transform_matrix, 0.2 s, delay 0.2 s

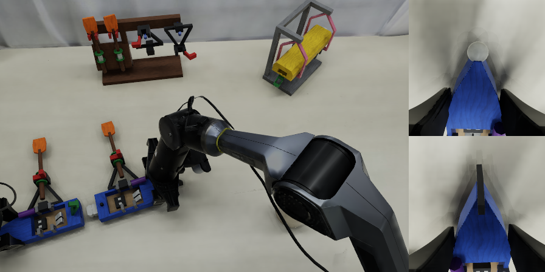R 269 97 27, -13 30 -94, -95 -32 3, 54. L 181 378 28, 7 -24 -97, 95 32 -1, 52. Camera -12 7 713, 52 -2 -85, -2 -100 2
right matrix: 0.289 -0.948 -0.130 0.269 -0.899 -0.316 0.305 0.097 -0.330 0.028 -0.944 0.027; gripper: 0.054
left matrix: -0.312 0.947 0.072 0.181 0.915 0.321 -0.245 0.378 -0.255 -0.010 -0.967 0.028; gripper: 0.052

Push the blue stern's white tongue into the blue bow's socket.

right matrix: 0.292 -0.949 -0.118 0.272 -0.893 -0.315 0.322 0.103 -0.342 0.011 -0.940 0.028; gripper: 0.043
left matrix: -0.311 0.948 0.072 0.181 0.916 0.319 -0.243 0.378 -0.254 -0.010 -0.967 0.028; gripper: 0.041
